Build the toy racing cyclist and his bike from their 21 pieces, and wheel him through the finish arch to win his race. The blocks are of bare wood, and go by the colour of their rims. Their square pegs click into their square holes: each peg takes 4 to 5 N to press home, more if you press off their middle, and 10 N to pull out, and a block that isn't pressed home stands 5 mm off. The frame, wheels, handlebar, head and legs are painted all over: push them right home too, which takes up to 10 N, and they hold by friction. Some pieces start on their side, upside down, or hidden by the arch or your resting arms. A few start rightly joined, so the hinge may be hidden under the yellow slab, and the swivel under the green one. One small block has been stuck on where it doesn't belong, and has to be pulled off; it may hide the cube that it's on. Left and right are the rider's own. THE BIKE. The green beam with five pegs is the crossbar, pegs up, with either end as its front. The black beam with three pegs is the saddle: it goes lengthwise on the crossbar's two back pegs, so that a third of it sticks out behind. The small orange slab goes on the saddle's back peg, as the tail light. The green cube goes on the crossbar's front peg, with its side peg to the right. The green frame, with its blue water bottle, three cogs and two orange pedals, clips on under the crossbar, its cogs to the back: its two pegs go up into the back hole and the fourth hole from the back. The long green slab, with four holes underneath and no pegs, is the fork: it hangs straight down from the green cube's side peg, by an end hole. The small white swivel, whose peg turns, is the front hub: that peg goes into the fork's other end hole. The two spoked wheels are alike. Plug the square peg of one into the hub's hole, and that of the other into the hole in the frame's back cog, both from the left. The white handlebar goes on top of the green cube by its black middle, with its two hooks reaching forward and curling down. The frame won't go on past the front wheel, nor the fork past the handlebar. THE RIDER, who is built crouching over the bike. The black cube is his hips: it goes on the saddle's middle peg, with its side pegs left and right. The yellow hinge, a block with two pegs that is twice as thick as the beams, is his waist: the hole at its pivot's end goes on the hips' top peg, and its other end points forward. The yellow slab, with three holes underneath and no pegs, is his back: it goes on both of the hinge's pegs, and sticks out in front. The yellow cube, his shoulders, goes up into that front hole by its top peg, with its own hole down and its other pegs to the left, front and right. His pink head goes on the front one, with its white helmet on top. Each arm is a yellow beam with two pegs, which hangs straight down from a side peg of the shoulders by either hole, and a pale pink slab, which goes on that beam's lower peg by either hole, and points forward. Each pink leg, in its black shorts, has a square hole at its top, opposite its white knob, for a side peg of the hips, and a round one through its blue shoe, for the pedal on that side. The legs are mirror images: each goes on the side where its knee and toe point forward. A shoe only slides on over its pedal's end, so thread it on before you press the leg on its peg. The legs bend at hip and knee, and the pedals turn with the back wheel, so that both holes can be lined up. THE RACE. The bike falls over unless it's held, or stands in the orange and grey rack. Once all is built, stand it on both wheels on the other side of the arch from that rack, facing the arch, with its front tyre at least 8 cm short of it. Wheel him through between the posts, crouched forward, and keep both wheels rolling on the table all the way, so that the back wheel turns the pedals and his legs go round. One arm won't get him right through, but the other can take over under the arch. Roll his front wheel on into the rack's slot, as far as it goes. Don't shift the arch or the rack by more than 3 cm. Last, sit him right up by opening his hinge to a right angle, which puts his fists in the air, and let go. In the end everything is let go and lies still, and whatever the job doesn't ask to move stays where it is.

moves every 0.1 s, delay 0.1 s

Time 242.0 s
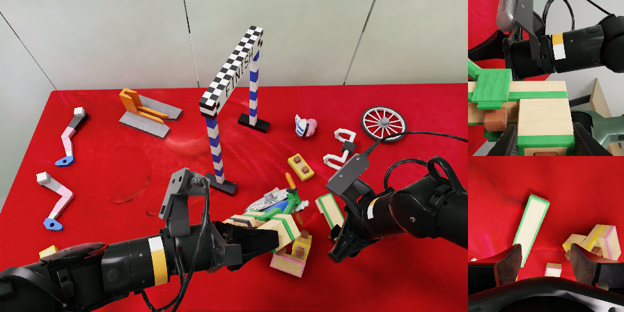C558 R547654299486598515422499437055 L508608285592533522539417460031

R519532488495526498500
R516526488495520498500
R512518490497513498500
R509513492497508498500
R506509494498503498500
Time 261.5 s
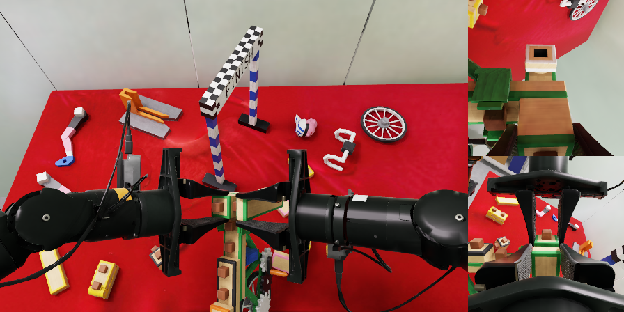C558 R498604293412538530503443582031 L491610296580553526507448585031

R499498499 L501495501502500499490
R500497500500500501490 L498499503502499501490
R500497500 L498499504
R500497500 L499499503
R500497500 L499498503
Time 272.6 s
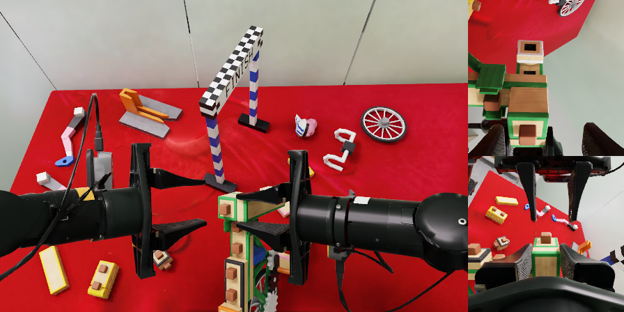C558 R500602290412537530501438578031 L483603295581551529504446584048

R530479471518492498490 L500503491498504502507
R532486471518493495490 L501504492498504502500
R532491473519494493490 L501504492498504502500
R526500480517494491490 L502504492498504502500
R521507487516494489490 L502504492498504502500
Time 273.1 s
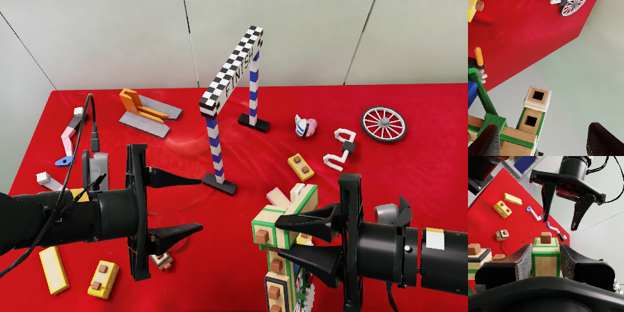C558 R511596280411534529490422562031 L483603295581551528504447584054

R513512493515493487490 L502503492498504502500
R508515496515491486490 L502503492498504502500
R505517499515490485490 L502503493499504502500
R504518500515489485490 L502503493499503502500
R504518500514489485490 L502503493499503502500
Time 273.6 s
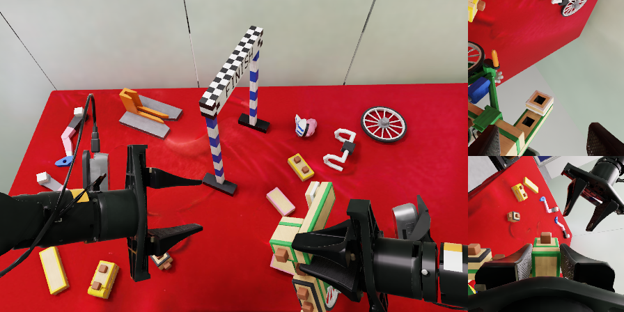C558 R516601277414544527470415543031 L482603294581551528504447584054

R504520501513488485490 L502503494498503501500
R504520501513487485490 L502503494499503501500
R504519501513487484490 L502502494499503501500
R506519502513487484490 L503502493499504501500
R506518502513486485490 L502502493499504501500
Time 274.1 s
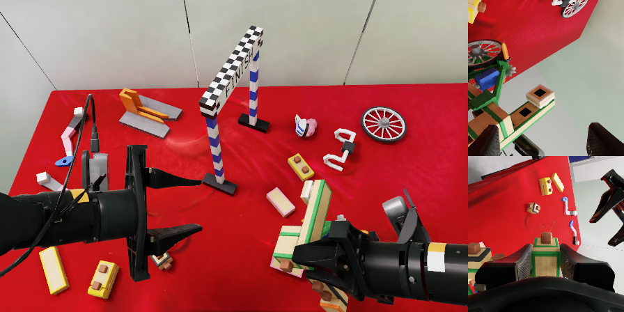C558 R518611276422559521445419522031 L482604294581551528504447585054

R506517503513485485490 L503503493499504501500
R506516503513485486490 L503502493498503501500
R508515504513485486490 L503502493498503501500
R508514504513484486490 L503503493498503501500
R508515504512484485490 L502503493498503501500
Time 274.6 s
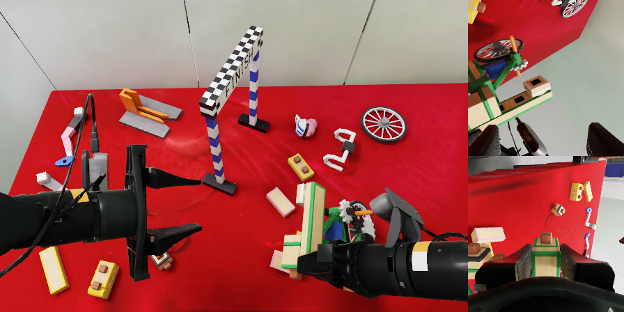C558 R521618276430570516430429501031 L482603295581551528504447584054

R509514504512484485490 L502502494499503501500
R509513505512483486490 L502502493499503501500
R510513505512483486490 L502503493499503501500
R510513505512482486490 L502503493498503501500
R510512505511482487490 L502503494498503501500
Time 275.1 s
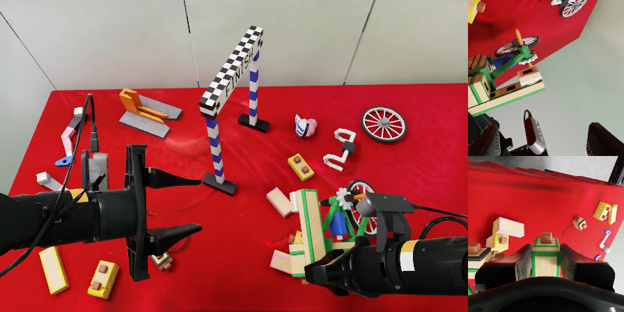C558 R525625275442581511420445478031 L482603294581551528504446584054

R511511506511481486490 L502503493498503501500
R511511506510481486490 L503503493498504501500
R512511507510481486490 L503503493498504501500
R512510507509481487490 L503503493498504501500
R512509507509481487490 L506505492498505502500
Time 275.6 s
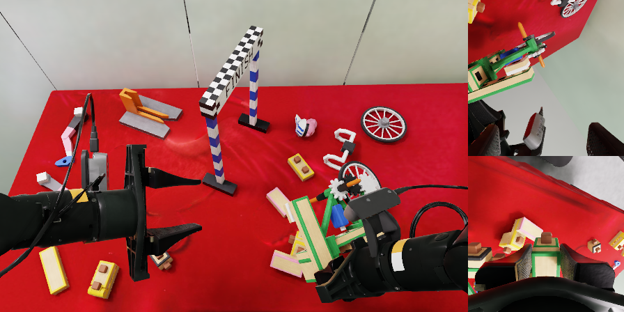C558 R531632276456589508419464454031 L482603295581551529504446584054

R513509507508481487490 L508506492497506502500
R513509508508481487490 L518512490493509505500
R513508509508480487490 L527518488491513507500
R513508509507480487490 L540529482487518511500
R514507509507480487490 L548539478484521514500
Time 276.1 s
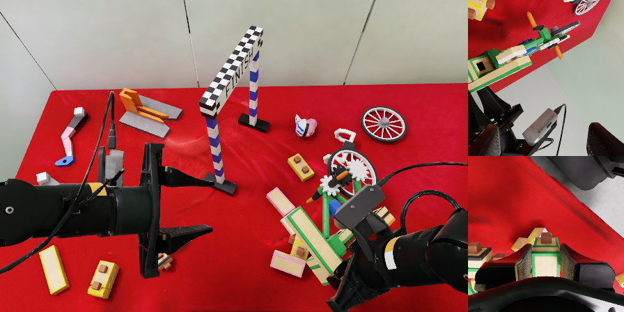C558 R537637277471596505428482433031 L488606294581555520512451586054

R514506509506480487490 L552547474483523517500
R514506509506480487490 L552551472483523518500
R514505509505481487490 L547546483484517517500
R513504509505482488490 L541540495484512517500
R512503509504483489490 L530531507487506515500
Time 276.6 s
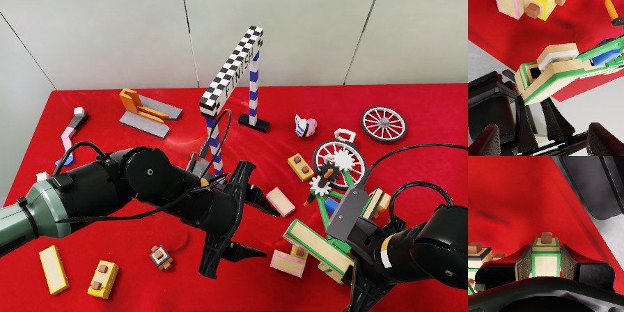C558 R543641279489599505446498416031 L511624291568572486542477588054

R510502509504485490490 L522526512489503514500
R507501508503489493490 L514522505492502510500
R504500507502492495490 L510520499494502508500
R501499506502494497490 L505516493495502506500
R500498506502496499490 L504512490496503504500
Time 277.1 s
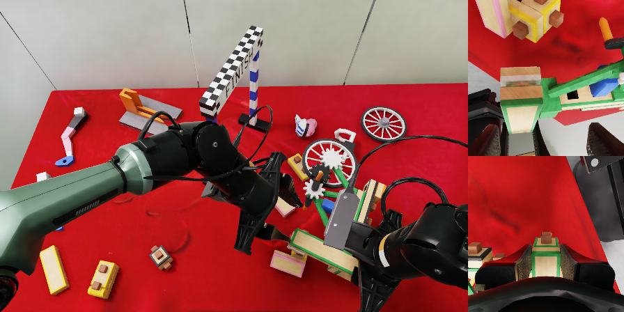C558 R547642280497600506458504409031 L518632298561577481542488590054

R499498505502497499490 L501509489497503503500
R499498505 L500507489498503503500
R499498505 L500506489498504503500
R499498505 L499506488497504503500
R499498505 L499506489497503503500
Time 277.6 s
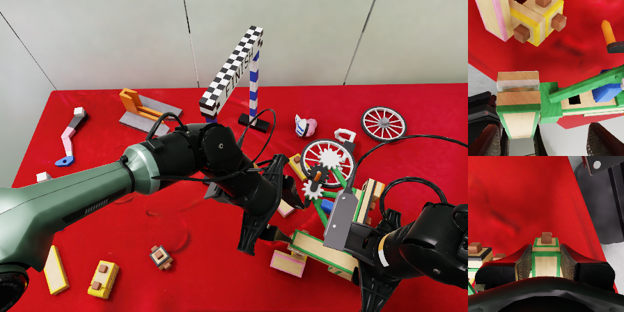C558 R547642280497600506459504409031 L519633297561577480542490590054

R499498505 L499505489497503503500
R499498504 L499505490497503503500
R499499503 L499506489497504503500
L499505490498504503500
L499505490498503503500
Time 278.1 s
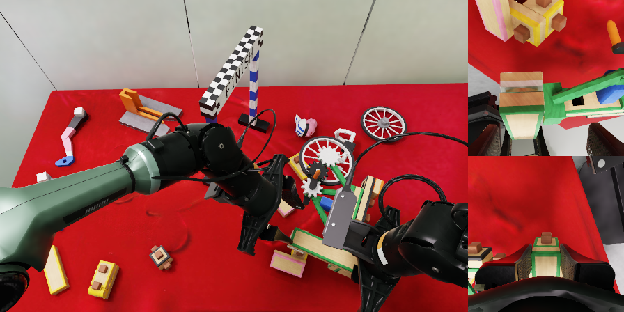C558 R547642281498600507461506408031 L519633297561577480542490590054

L499505490498503503500
L499505490498503503500
L499505489498504503500
L499505489498504503500
L499505489498504503500
L499505490498504503500
L499505490498504503500
L499504492498503502500
L498504492498502502500
L498504492498502502500
L499504493498502502500
L499504493498502502500
L498504493498502502500
L499504493498502502500
L499504493498502502500
L498504493498502502500
L499504493498502502500
L499504493498502502500
L499504493498502502500
L499504493498502502500
L500504495498501501500
L501503498498500500500
L502507495497500500500
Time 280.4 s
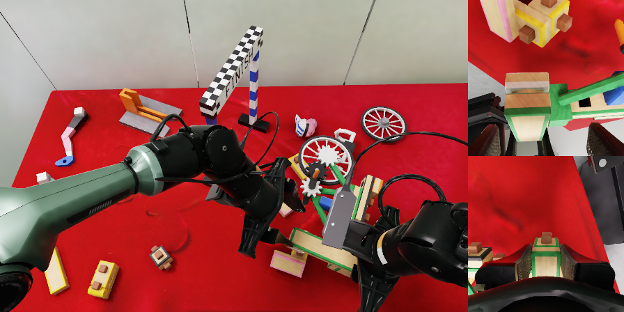C558 R546642281498600507461506408031 L519634296560578479543491590054

L504512491495501500500
L507516489494501500500
L509519487495501500500
L511519489497501500500
L513518491
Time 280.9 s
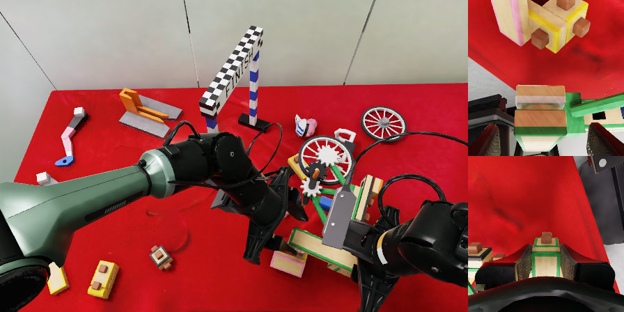C558 R546642281498600507461506408031 L521639293559577474544496590054

L510514494
L508510495
L504505497
L502503498
L501502498
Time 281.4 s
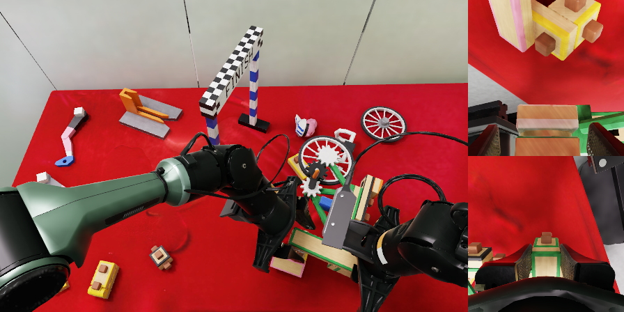C558 R546642281498600507461506408031 L524643292559577474544496590054

L501502498
L501502498
L501502498
L500501498
hold
hold
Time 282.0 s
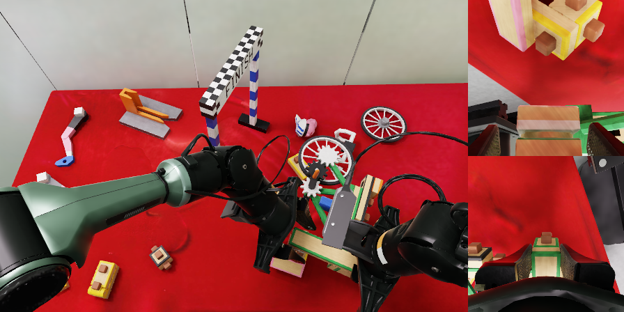C558 R546642281498600507461506408031 L525643292559576474544496590054

hold
L500500500500500500460
L500500500500500500460
L500500500500500500461
L500500499500500500470
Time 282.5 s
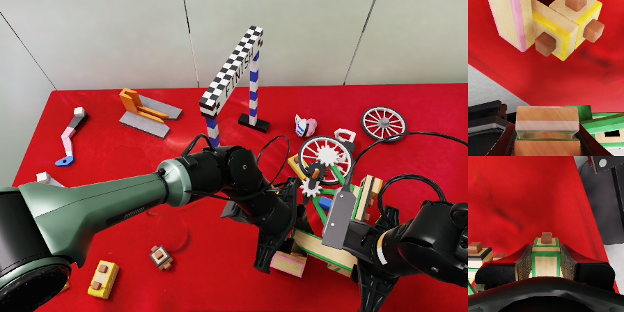C558 R546642281498600507461506408031 L525643292559576474544496590031

L500500499499500500470
L500500499499500500470
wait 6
R500500500500500500519
R500500500500500500519
R500500500500500500515
R503501497 L501495502
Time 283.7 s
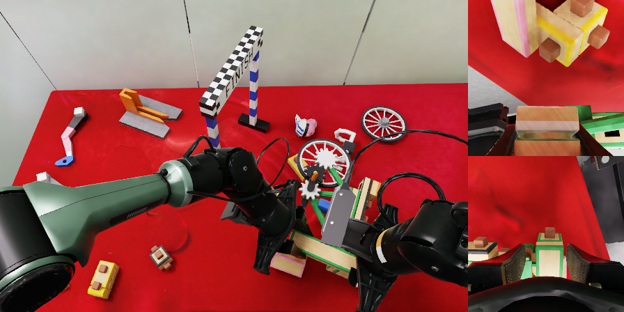C558 R546641282496600509461507408049 L524645291558577473544499590031

R503502496 L502493502
R503502496 L502493502
R503498496 L502493503
R503494496 L502493502
R503484495498501499500 L502493502
R504476493 L502493502
R503476493496506500500 L497492501503501499490
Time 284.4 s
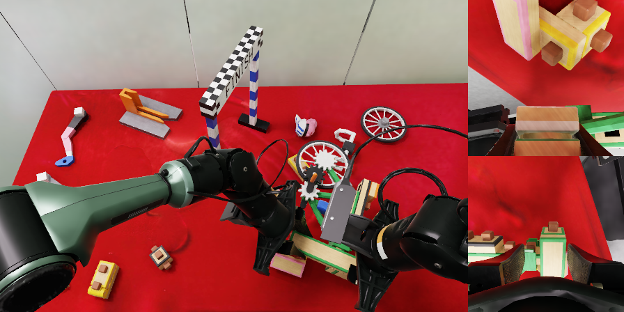C558 R545637283496599510461507408049 L524645291558577473544499590031

R501480494495509501500 L492491499505501499490
R495489500492518504500 L480491493503500499490
R491495505490525506500 L470493487502499500490
R488501512487533508493 L467494482496495499490
R486504516486538510493 L469494479491492498490
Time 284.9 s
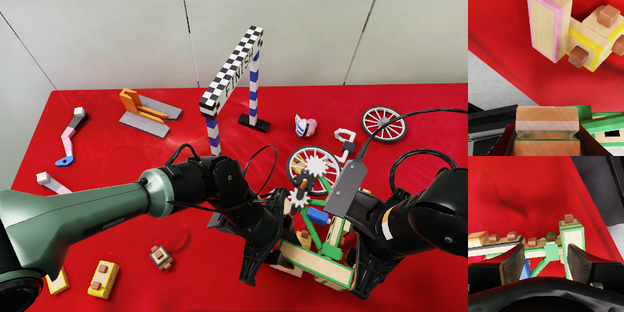C558 R543631285492600506443500418047 L517644286557577472544500590031

R485505522485541511500 L473494478487490497490
R484505527486543512500 L476494478486489496490
R487506531486543512500 L481494482488490496490
R489506534486543512500 L485494486491492496490
R492506537486543512500 L491495492495495497490
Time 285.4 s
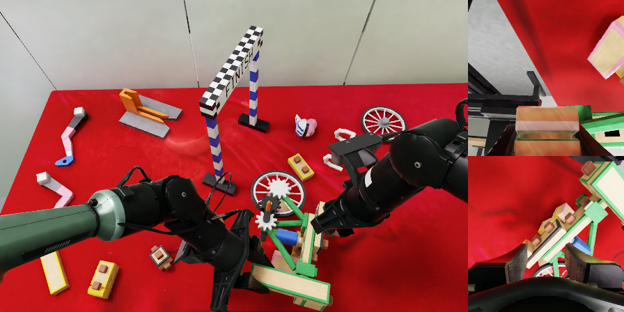C558 R537632297478597496409478464043 L506643276564570468529516594031

R495506540487543513500 L494495495497498498490
R499507542487543513500 L497496498
R502508544487543513500 L498497499
R507509545487543513500 L499497499
R510509546487543513500 L499497499
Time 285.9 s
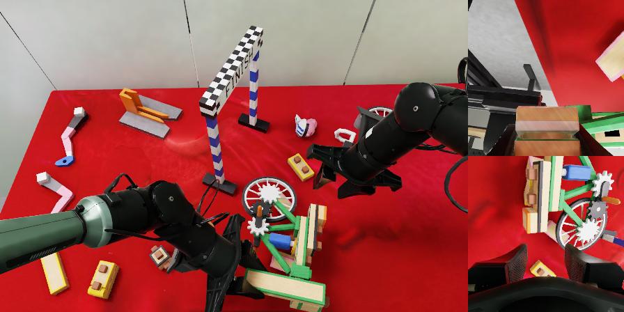C558 R536635316461592500411463526043 L505642274566568468525520595031

R515510547487543514500 L499497499
R519511547487543515500 L499497499
R524512547487542515500 L499497499
R528512547487542516500 L499497499
R533513546487542516500 L500498499
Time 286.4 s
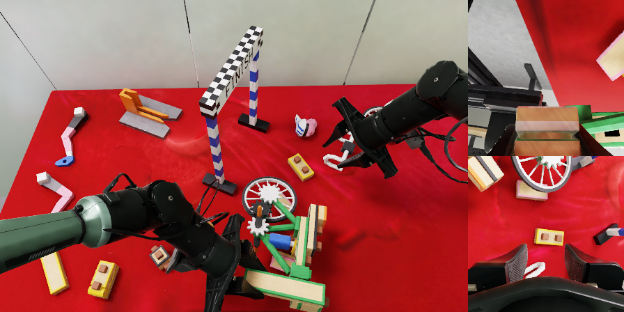C558 R546640340449585514455459580043 L504642274566567468526519595031

R537514544487542517500
R543515542488542517500
R546516541489542518500
R551517538489542518500
R554517536489542519500
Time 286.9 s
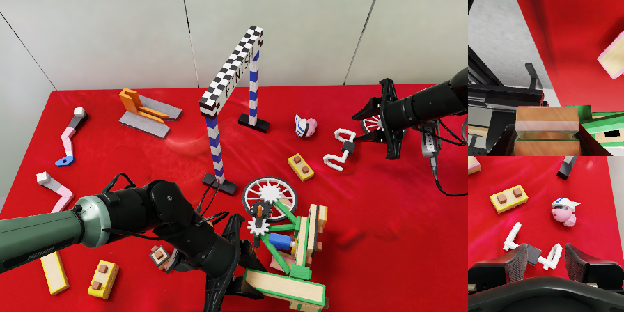C558 R563647357446578532511469594043 L504642274566567468526519595031

R556517531490540519500
R556517527491538519500
R548516519493532517500
R540513514494527515500
R526508508496518511500
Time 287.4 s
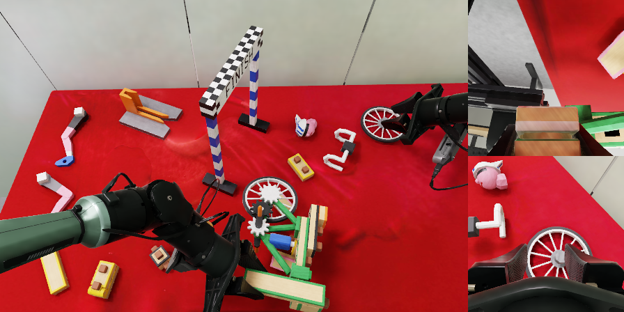C558 R588655371454572552566489575043 L504642274566567468526519595031

R515504505498512508500
R506501502499506506500
R500500501499503505500
R498500500499501504500
R497500499499501503500
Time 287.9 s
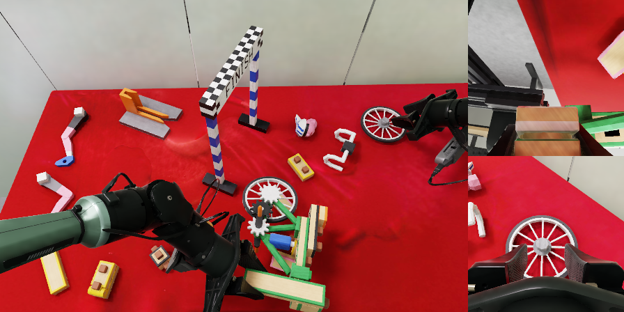C558 R593657372456571555573493568043 L504641274566567468526519595031

R497500498499501503500
R496500498499500503500
R496500498499500503500
R496500498499500503500
R496500498499500503500
R496500498499500503500
R497500497499500503500
R497499498
R498499498
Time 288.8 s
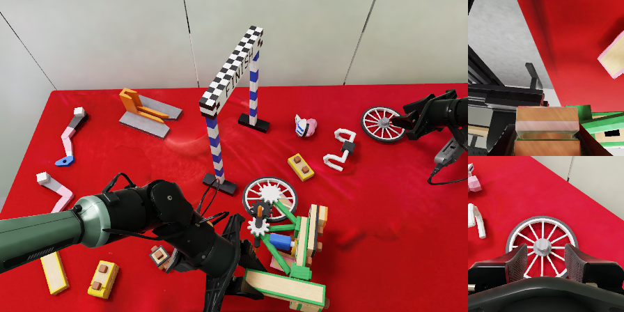C558 R593657372455571555573494568043 L504641274566567468526519595031

R499500499
hold
hold
hold
R499499499
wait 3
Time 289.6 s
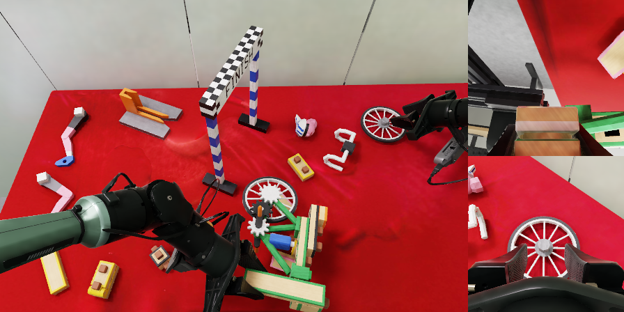C558 R592657372454570555573495568043 L504641274566567468526519595031

R499502500
R499504501
R497509503
R494513504
R492516508
R492517511
R490516513
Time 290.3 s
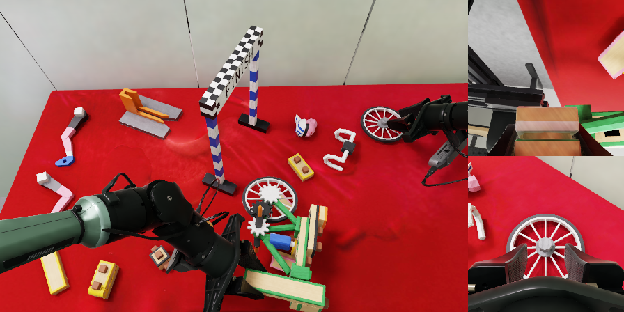C558 R591661373453570554574498567043 L504641274566567468526519595031

R490514514
R493510511
R495507508
R498504505
R499502504
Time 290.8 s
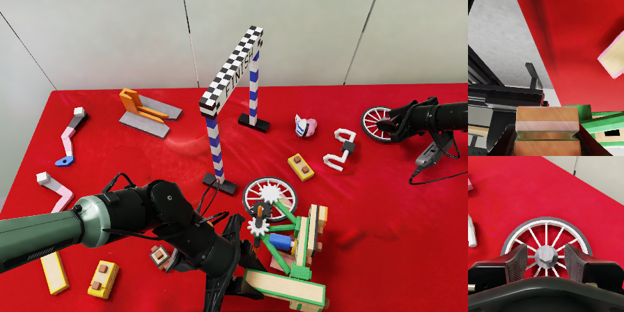C558 R588666376453570554574498567043 L504641274566567468526519595031

R500501503
R499500503
R499500503
R500500503
R500500503
R499501503
R499501502
R499501502
R499501502
R499501502
R499501502
R499501502
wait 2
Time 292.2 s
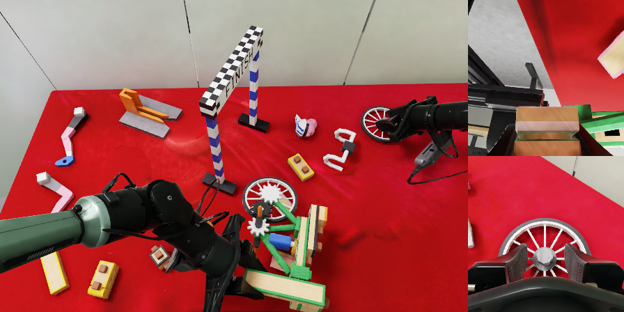C558 R588666377454570555574496567043 L504641274566567468526519595031

R500500500500500500460
R500500500500500500460
R500500500500500501473
R500500500500500501473
R500500500500500500473
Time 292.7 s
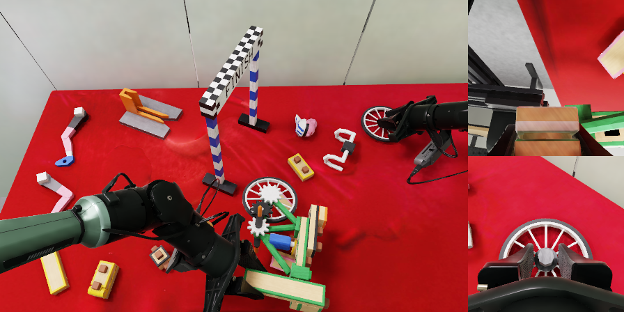C558 R587666377454570555574496567028 L504641274566567468526519595031

hold
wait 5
R500500500500500500514
R500500500500500500506
hold
hold
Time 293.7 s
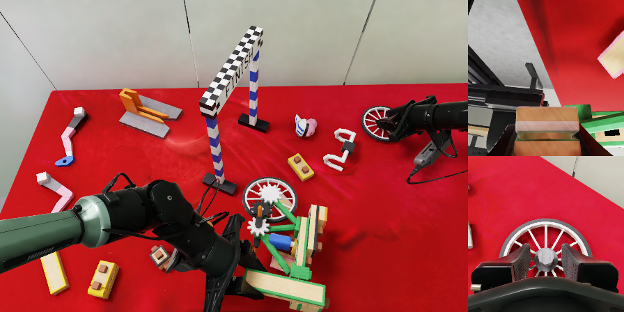C558 R587666377454570555574496567035 L504641274566567468526519595031

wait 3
R500499500
R500498500
R500498500
R500497500
R500497500
R500497500
R500497500
R500497500
R500497500
R500497500
R500497500
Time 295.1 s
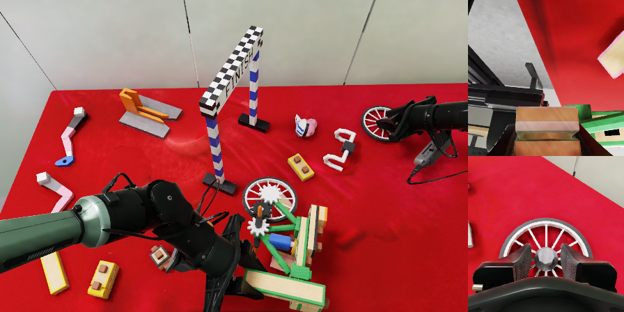C558 R587666377454570555574496567034 L504641274566567468526519595031

R500497500
R500498500
hold
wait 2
R500500500500500501467
R500500500500500501467
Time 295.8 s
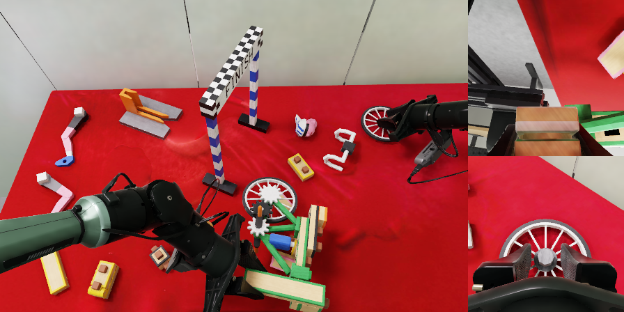C558 R587666377454570555574496567019 L504641274566567468526519595031

R500500500500500500482
R500500500500500500484
R500500500500500500484
R501500500500500500484
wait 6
L499501500502501500490
L498501501504503500490
L496503503509506500490
L493505506513509500490
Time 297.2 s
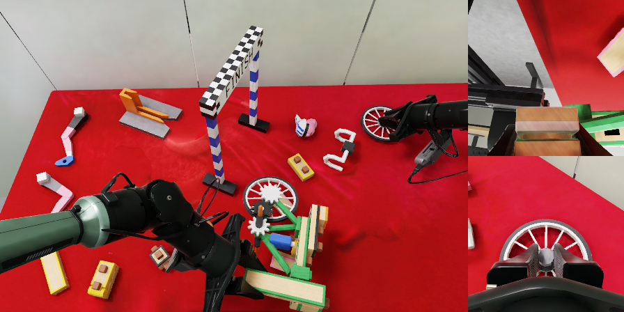C558 R587665377454570555574496568017 L504641274566567468528518594031

L491506508518511500490
L490507510520513500490
L489507510521514500490
L489508510522515501490
R500497499 L488507510522515501490
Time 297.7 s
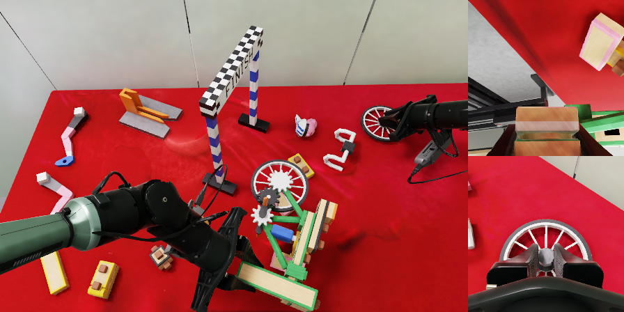C558 R587665377454570555574496568017 L502641278563573474543496590031

R501493498 L489507510522514502490
R501483497 L489506511521514502490
R501475496501499499490 L490505512521514502490
R496472495503495497490 L491504512521515501490
R492473494505491495490 L491503512522515501490
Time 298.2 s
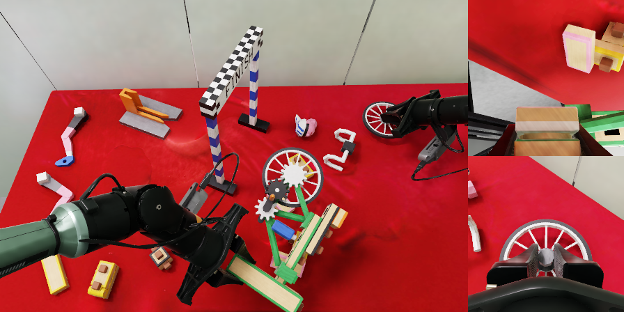C558 R587658377454569555572494569017 L498642282557580482562472574031

R482474493509484491490 L492503513522515502490
R474474491513478488490 L492502514522514502490
R465471490517472484490 L493501514522514502490
R460469488519468483490 L493500515522514502490
R458468486521466482490 L494498515522515502490
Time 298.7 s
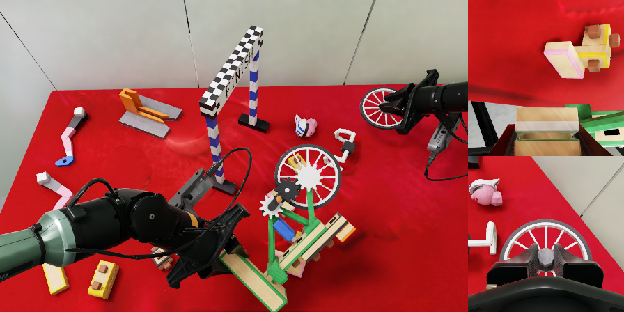C558 R580647375449567554552473581017 L496641285553584492574458552031

R458468484522466481490 L495498515521515502490
R459469482523466481490 L495496515521514501490
R459469481523466481490 L496496516522514501490
R460470479524466482490 L497495516522514501490
R461471477524467482490 L498494516522514502490
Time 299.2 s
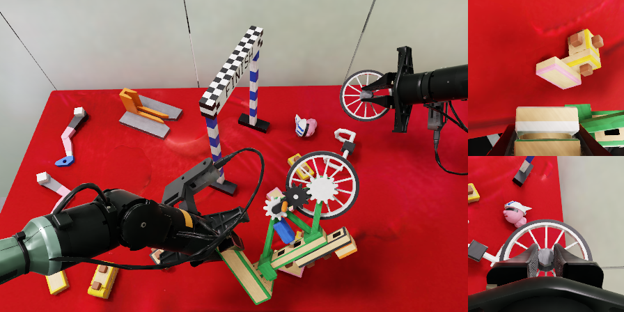C558 R563632368441564549501440580017 L493639290551586503584450523031

R463473475525467482490 L498492516522514502490
R463473474525467483490 L498491515522514502490
R464474472526467483490 L499490515522514502490
R465475471527467483490 L500490515522514502490
R467476469527468484490 L501489515522513501490
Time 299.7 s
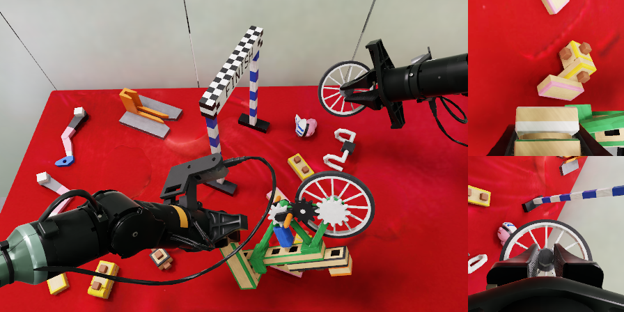C558 R548619358434561543456422544017 L492635294549586514587452491031

R468477468527468484490 L501488515522513501490
R469478467528468485490 L502486514522513501490
R470479466529468485490 L503485513522514501490
R480488476520478490490 L503489510516509500490
R490496488510489494490 L503494507510504499490
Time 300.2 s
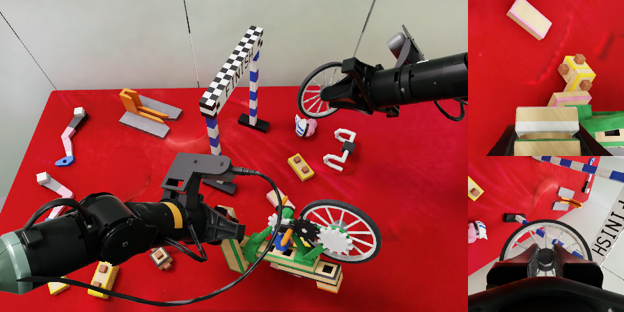C558 R535609345428560535433426488017 L492631298550583526584462461031

R497501496503496498490 L503497505505500498490
R499503498 L503497504503499498490
R499502499 L503497504502498497490
R499502499 L503497504502498497490
R499502499 L503497504502498497490
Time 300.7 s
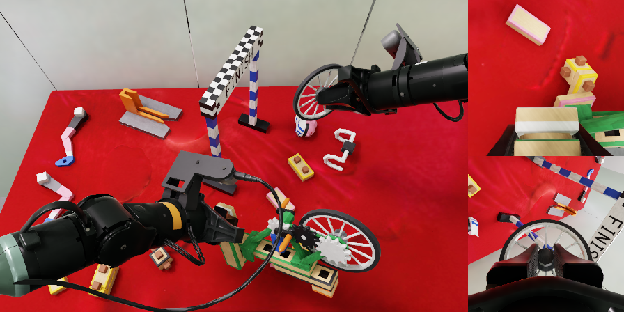C558 R534608343427560534432429481018 L492631299550582528583465456031

R499502499 L503497504502498497490
R499502499 L503497504502498497490
R500502499 L504497504502498497490
L503497503502499498490
L502498502
L501499501
L501499501
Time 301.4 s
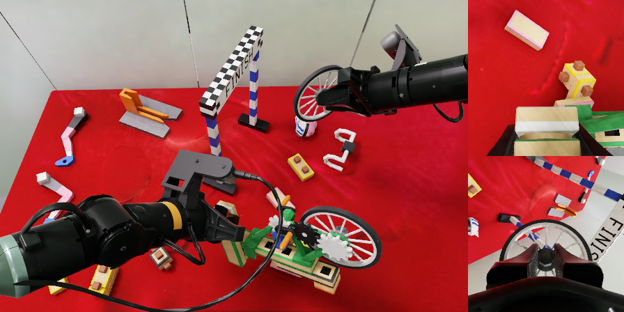C558 R534608343427560534432429480018 L492630299551581530583464457031

L502499501
L501499501
L501499501
L501499501
L501499501
L501499501
L501499501
L501499501
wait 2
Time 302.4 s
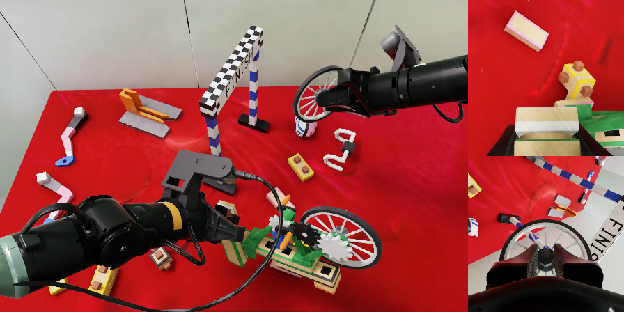C558 R534608342427560533432429480018 L492630299551581530583464456031

hold
R491493488510490495490 L501495503506504500490
R482486476519480491490 L502490505512509502490
R476481466526473489490 L502486507518513503490
R476481463529470488490 L502485507520514504490
